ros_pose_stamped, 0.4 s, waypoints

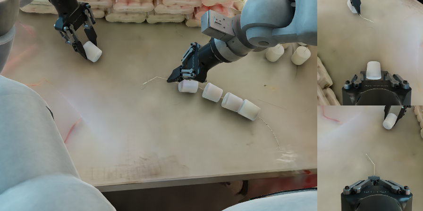R 469 15 27, 6 45 -89, 99 -11 0, 0. L 551 198 19, -28 -37 -88, -80 61 0, 37. Camera 16 213 861, 41 -18 -89, -8 -98 16
right_pose: {position: {x: 0.4687, y: 0.0152, z: 0.0268}, orientation: {x: -0.725, y: -0.647, z: -0.177, w: 0.155}}
right_gripper: {position: 0.0004}
left_pose: {position: {x: 0.5510, y: 0.1983, z: 0.0194}, orientation: {x: 0.431, y: -0.870, z: 0.107, w: 0.216}}
left_gripper: {position: 0.0365}

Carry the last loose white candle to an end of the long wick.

right_pose: {position: {x: 0.4687, y: 0.0155, z: 0.0269}, orientation: {x: -0.725, y: -0.647, z: -0.177, w: 0.155}}
right_gripper: {position: 0.0000}
left_pose: {position: {x: 0.5461, y: 0.1938, z: 0.0293}, orientation: {x: 0.452, y: -0.858, z: 0.113, w: 0.216}}
left_gripper: {position: 0.0262}
